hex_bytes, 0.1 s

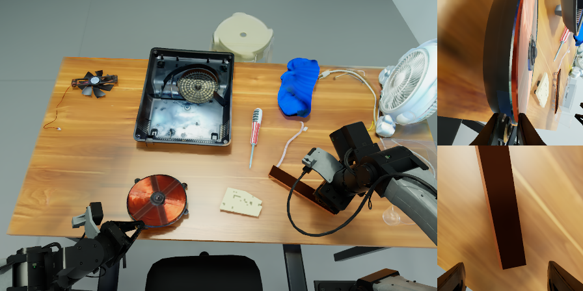R 293 711 236, -4 99 15, 66 -9 74, 64. L -167 749 151, 59 55 59, 42 -83 36, 15. Camera 818, 3 89 45, 100 -4 0

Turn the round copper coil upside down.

80080080080080080057E80C7E3805826801805FFF
